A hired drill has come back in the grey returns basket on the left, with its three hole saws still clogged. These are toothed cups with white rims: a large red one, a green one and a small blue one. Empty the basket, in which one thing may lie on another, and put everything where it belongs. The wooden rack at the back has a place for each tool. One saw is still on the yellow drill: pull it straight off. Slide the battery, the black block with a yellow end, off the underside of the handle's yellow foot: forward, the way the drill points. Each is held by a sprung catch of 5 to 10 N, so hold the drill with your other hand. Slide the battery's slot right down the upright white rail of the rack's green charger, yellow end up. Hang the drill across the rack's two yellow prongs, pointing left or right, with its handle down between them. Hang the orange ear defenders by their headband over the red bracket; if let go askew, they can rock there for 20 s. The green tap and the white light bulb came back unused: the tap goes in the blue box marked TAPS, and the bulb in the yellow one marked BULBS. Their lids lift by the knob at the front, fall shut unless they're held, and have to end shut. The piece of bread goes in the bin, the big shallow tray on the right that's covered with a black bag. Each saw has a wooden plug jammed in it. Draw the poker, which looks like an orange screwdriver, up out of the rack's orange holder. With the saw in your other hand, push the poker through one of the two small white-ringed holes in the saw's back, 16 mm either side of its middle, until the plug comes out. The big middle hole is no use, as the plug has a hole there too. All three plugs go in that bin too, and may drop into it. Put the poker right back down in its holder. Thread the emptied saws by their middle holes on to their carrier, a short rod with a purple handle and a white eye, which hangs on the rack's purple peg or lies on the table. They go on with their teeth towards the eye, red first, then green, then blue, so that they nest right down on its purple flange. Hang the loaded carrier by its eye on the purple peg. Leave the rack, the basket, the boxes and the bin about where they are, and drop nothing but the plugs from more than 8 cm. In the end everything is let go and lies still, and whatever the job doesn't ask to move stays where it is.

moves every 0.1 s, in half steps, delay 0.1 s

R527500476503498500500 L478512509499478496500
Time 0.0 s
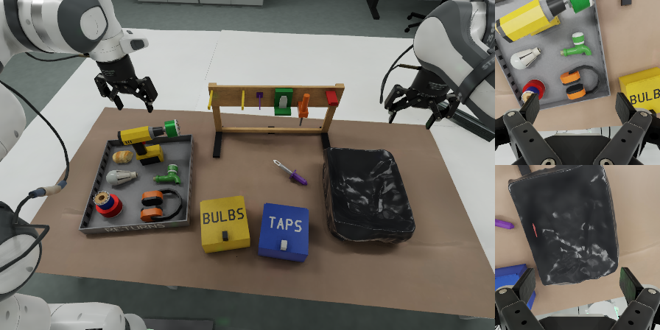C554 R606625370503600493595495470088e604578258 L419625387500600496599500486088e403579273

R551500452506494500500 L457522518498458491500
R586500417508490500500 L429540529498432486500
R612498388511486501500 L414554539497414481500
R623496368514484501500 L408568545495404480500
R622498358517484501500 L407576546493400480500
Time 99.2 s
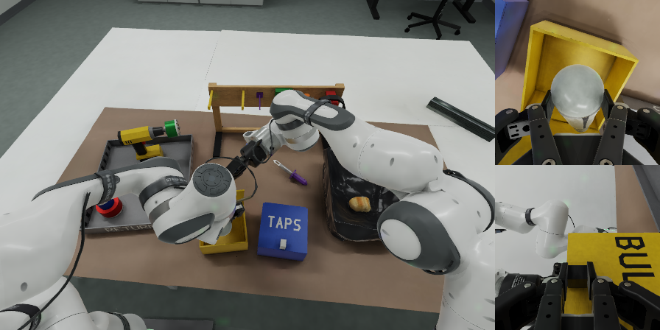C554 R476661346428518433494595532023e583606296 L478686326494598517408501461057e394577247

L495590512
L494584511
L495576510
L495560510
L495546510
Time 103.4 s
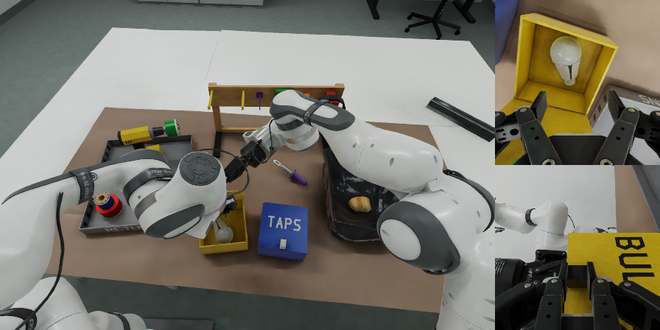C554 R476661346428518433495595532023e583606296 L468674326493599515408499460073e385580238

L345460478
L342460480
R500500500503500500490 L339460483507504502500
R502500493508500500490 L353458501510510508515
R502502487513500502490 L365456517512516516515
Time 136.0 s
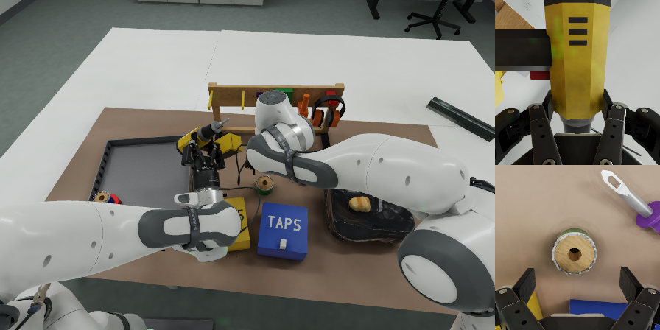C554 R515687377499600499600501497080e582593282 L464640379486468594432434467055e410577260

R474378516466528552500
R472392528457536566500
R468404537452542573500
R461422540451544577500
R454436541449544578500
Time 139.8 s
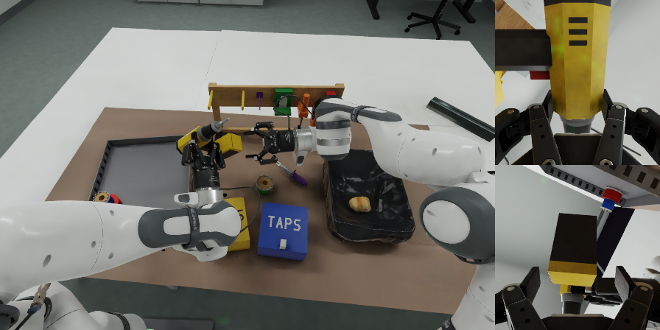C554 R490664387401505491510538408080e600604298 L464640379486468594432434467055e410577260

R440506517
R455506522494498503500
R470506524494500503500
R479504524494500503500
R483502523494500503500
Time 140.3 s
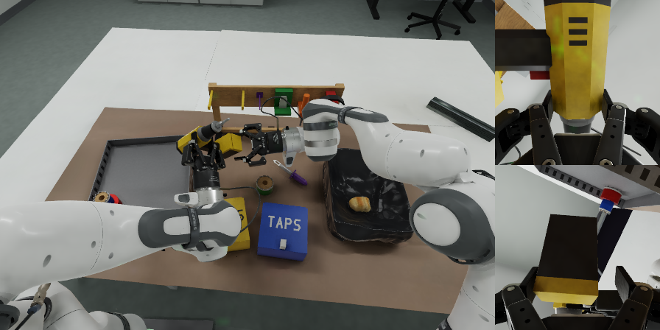C554 R484665386401506491511538408080e597605299 L464640379486468594432434467055e410577260

R483500520494498503500
R483500520494498503500
R483500520494498503500
R485502519
R489502515
R495500510
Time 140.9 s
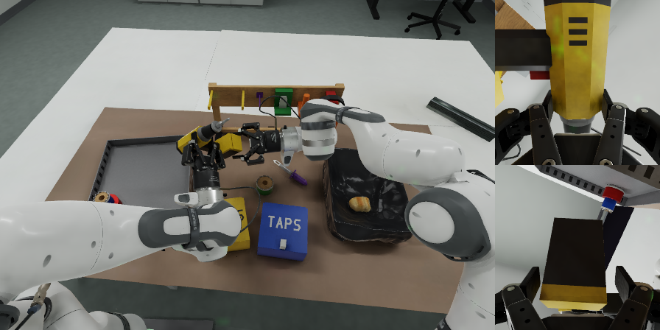C554 R482665388400504491510535407080e596607300 L464640379486468594432434467055e410577260

hold
R504498499
R505498493
R503500492
R503500492
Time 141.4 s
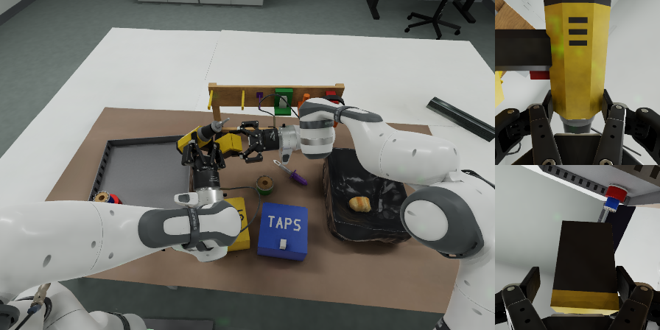C554 R481665390401504491510536407080e596609302 L464640379486468594432434467055e410577260

R503500492
R503498492
R503498494
R503498494
R503498494
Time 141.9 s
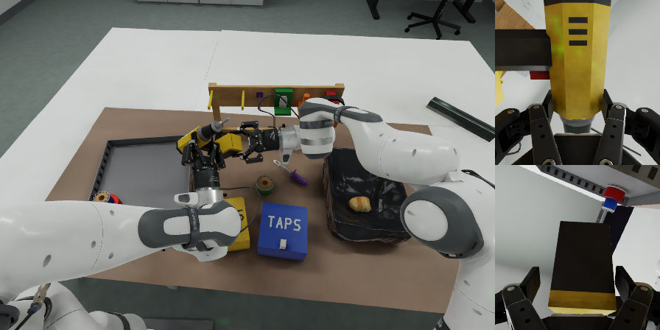C554 R481665389401504490511536407080e596609302 L464640379486468594432434467055e410577260

R503498494
R502500496
R502502496
R500504494
R502504496
R502502496
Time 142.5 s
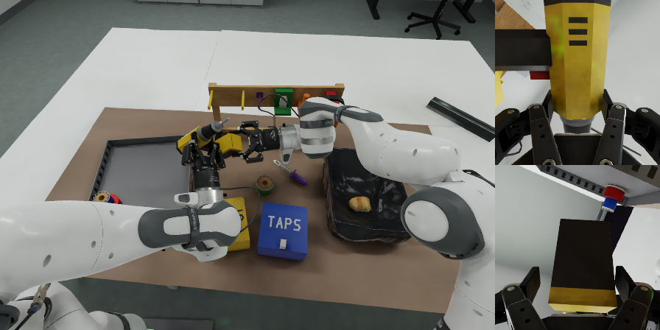C554 R482665389401504490511536407080e596608301 L464640379486468594432434467055e410577260

hold
hold
hold
hold
R501500501500502500460
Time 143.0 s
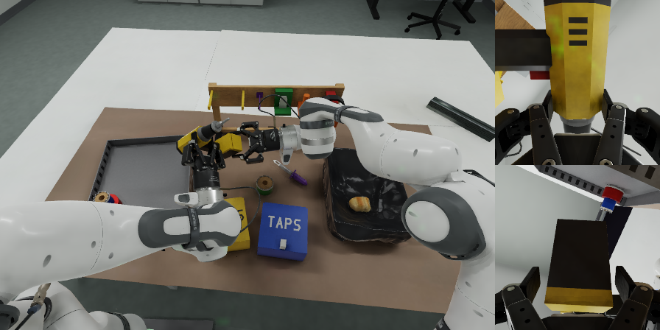C554 R482665389401505490511536407080e596608301 L464640379486468594432434467055e410577260

R501500501500502500460
R500500503500502500460
R500500503501502501460
R500500503501502501460
R501500504501502501460
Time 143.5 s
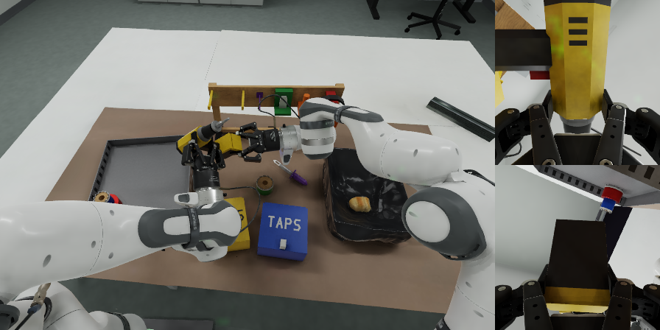C554 R482665388401505490512535407056e596608301 L464640379486468594432434467055e410577260

R501500504501502501460
R501500504
R500500503
R501500504
R501500504
R501498504
R501498504
R500498503
R500498503
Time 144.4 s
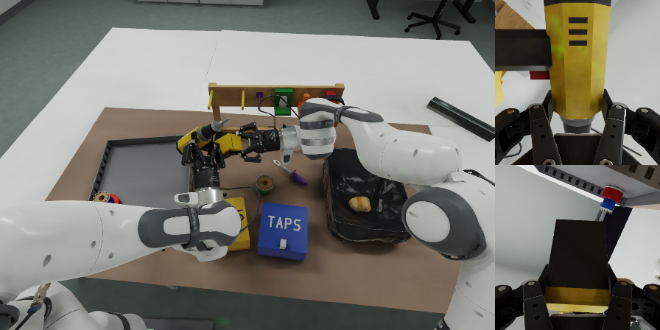C554 R482665388401505490511536407056e596608301 L464640379486468594432434467055e410577260

R500498503
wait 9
R507494502
R511490501
R520482498
R526478496
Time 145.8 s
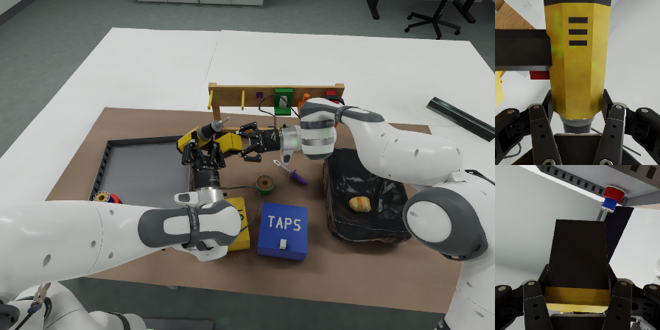C554 R482664389401505491510536407056e597607300 L464640379486467594432434467055e410577260

R532472493 L497506497
R534468493 L493508498
R539464492 L490510498
R540460491 L486512499
R543456491 L482516500
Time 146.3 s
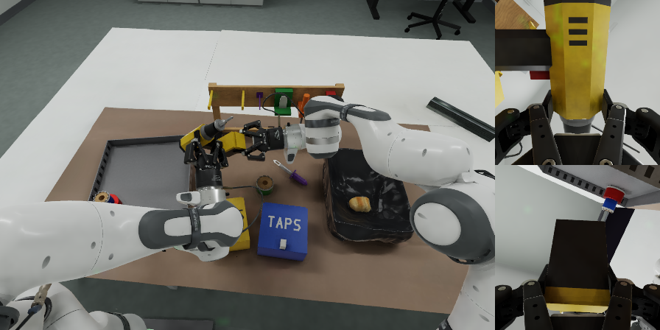C554 R486662388401506492510537408056e598604298 L467638379488466593431435468055e410577259

R544452490496496504490 L477520502496494501490
R552448489496496504490 L473522503496494501490
R553446487496496504490 L472522501496494501490
R557444486494496503490 L476518500496494501490
R560440483493496501490 L486510496
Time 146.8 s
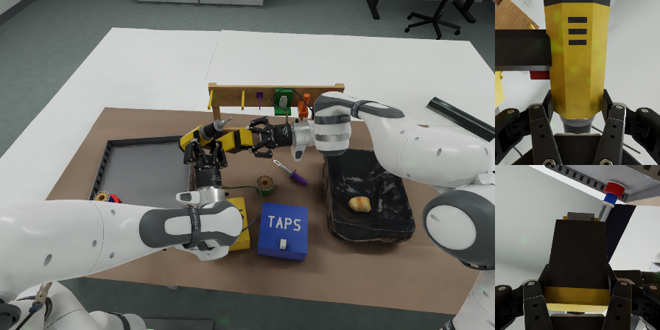C554 R493656388400505492509539408056e601600294 L465640380487467594432434468055e410577260

R559440476493496501490 L494500497
R556438466493494501490 L500494497
R542446463492492500490 L504490499
R532452463492492500490 L504492499
R516466467492492500490 L504492499
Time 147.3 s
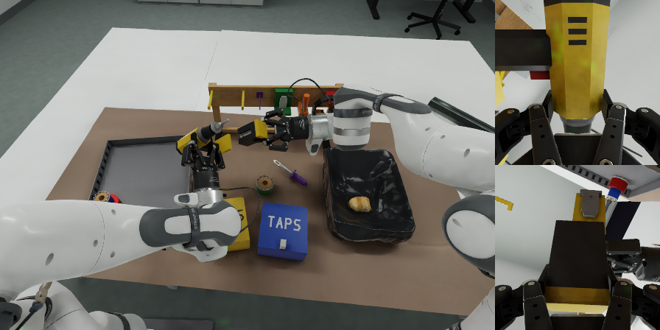C554 R504647388400505494507539408055e604595289 L463641379486468594433434467055e410577260

R506476471490492501490 L504492499
R500484473490490501490 L504494499
R497486476491490502490 L504494499
R498486477491490502490 L503496497
R500486479491492502490
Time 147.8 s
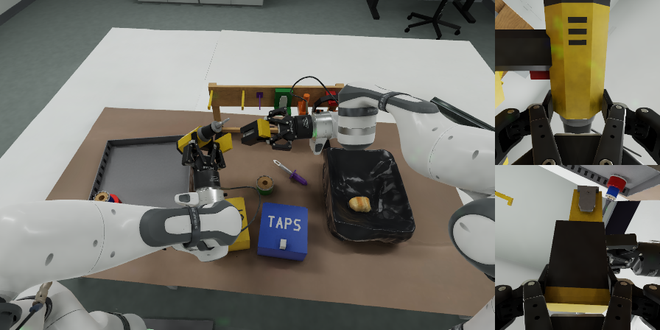C554 R505646386400505493508538408055e604593287 L464641379485468594432434467055e410577260

R498488483493494501490
R498492489496496498490
R498496491
R497500494
R497504497
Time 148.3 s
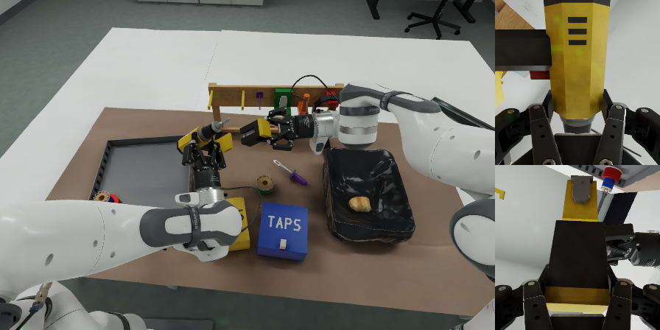C554 R505644384400504491510535407055e604593286 L464641379485468594433434467055e410577260

R499506499
R499506499
R500504500
R500504500
hold
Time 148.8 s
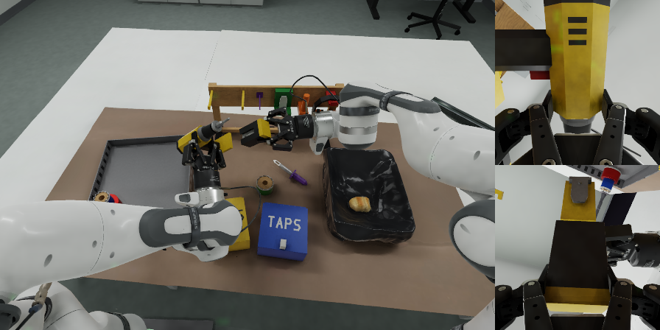C554 R505644384401504491510535407055e604593286 L464640379485468593433434467055e410577260

hold
hold
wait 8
R506518500517492492490 L517500519492500521490
R514538498536484483490 L533500540484500542490
R523558498559474473490 L555498567473500565490
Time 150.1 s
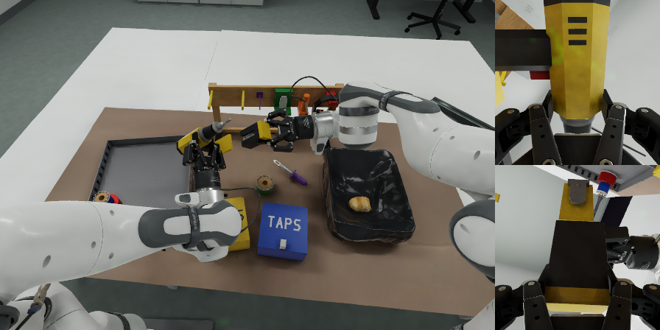C554 R506647382401511487516540410055e604593286 L465642380488471595439427470055e410577260

R525572501574468468490 L569490591467500580490
R525578504582464466490 L574488606464500589490
R522582507585462466490 L576488612465500593490
R522580510584458468490 L568494611470502581490
R525576510584454468490 L557504611477502567490
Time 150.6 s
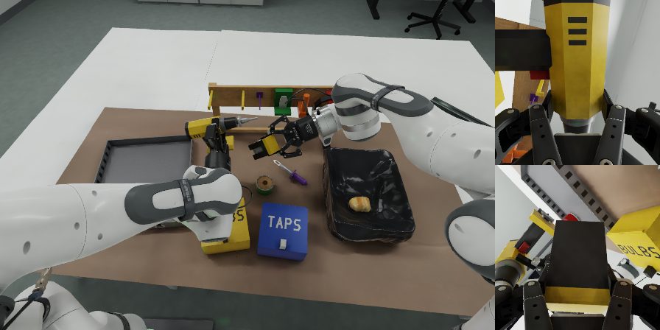C554 R513662381413544479547569445055e602593286 L478638392499491600488401491055e409577261

R532564514582450469490 L542522621484500544490
R534556517582448469490 L530538635489496529490
R540546521580444469490 L521546640492496518490
R543540523578440467490 L517548641495496510490
R545530526574436466490 L516544637497498506490
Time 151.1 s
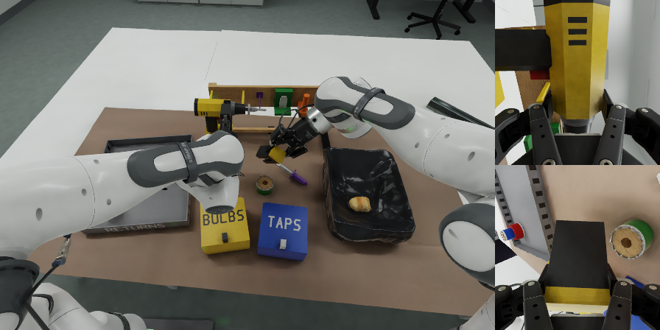C554 R520674384433573484573568503055e599592285 L482637408499498600507400498055e412579269

R547526531571432465490 L514538632
R546518534568430465490 L512534627
R545512538566428465490 L512530624
R542504538561424464490 L509532618
R539500537559424463490 L507536612
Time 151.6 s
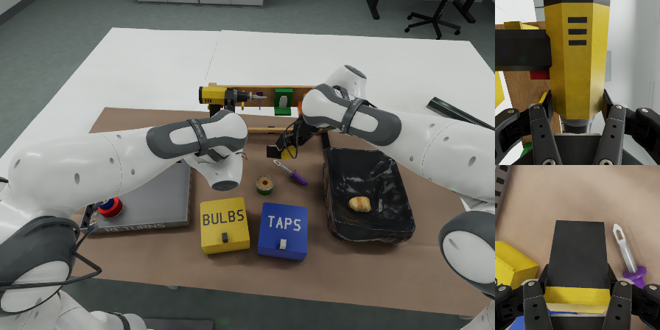C554 R530676391459591498573534560055e597590282 L483638424499499600507400499055e417583280

R535492539556422463490 L504546594
R533488540553420460490 L503556575
R530482540550418457490 L504562558
R529476538548418454490 L503562545
R525470540546416453490 L502558541
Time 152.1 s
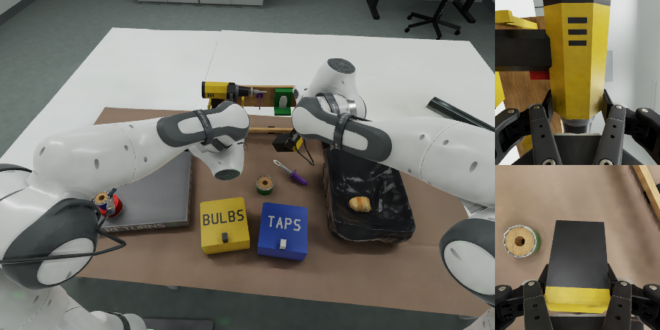C554 R536672400482597517537490593055e595589280 L484641431499500600508400500055e420586286

R522464539542416451490 L499552538
R518462535541418450490 L498548537
R514460533538418447490 L497544538
R510458529536418444490 L497540538
R506458524534418442490 L495536537
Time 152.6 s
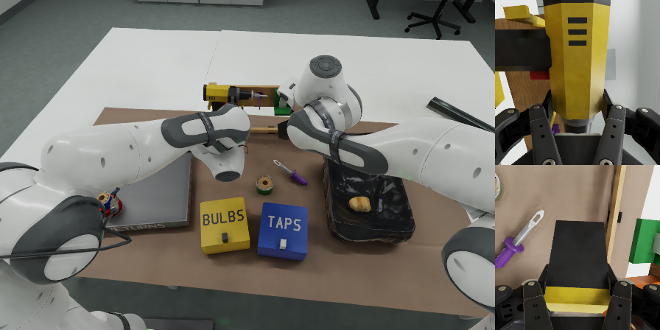C554 R539662409498592540479460590055e593587277 L484644431500501600510400501055e421586288

R500454521531418439490 L495534537
R498452518530420438490 L495534537
R492448518529420434490 L497536532
R486444515529420431490 L499536525
R482442516529418428490 L501530516
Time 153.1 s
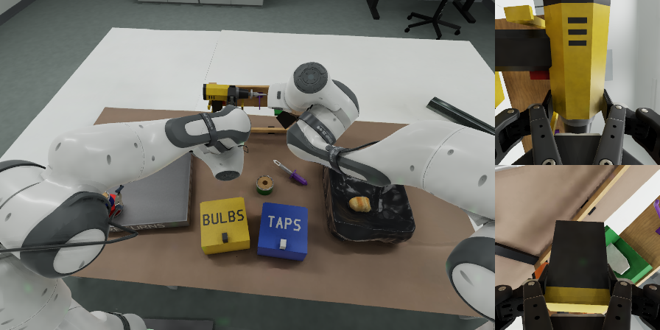C554 R536649415507579561425463556055e592586274 L484647435499498600509400498055e422588290

R481442517528418426490 L503516506
R483450520525428432490 L501508499
R489460523522436440490 L500508494
R493478528517452453490 L499508493
R496490531512462462490 L499508493
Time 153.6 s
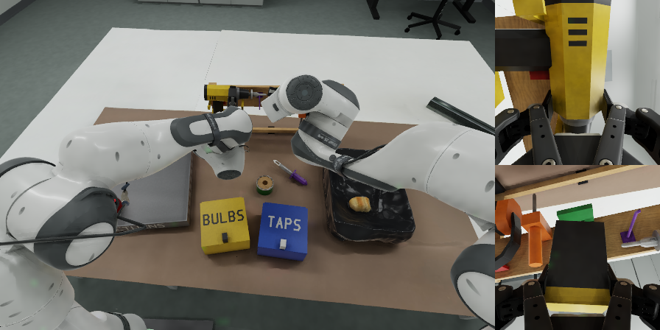C554 R531637419504564577401492512055e592585272 L484648437499497600509400498055e423589293

R501506540507476475490 L499508493
R499516550502484485490 L499508493
R497522554501490489490 L499508493
R496524558499492493490 L499508493
R493522549500492494490 L499508493
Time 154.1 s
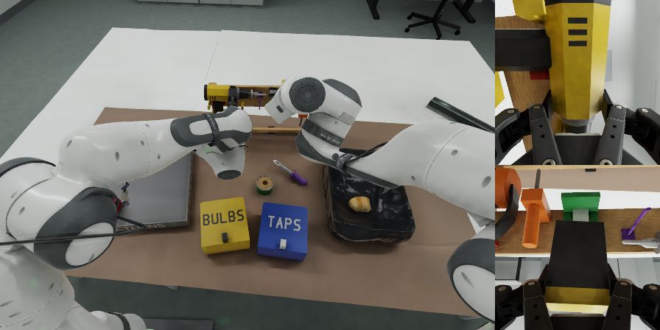C554 R532637424504561579400500504055e592586274 L484648437499497600509400498055e423589293

R494520538500494494490 L499508493
R496516528500494494490 L499508493
R496512522500494494490 L499508493
R496510520500494494490 L499508493
R495510518500494494490 L497508494
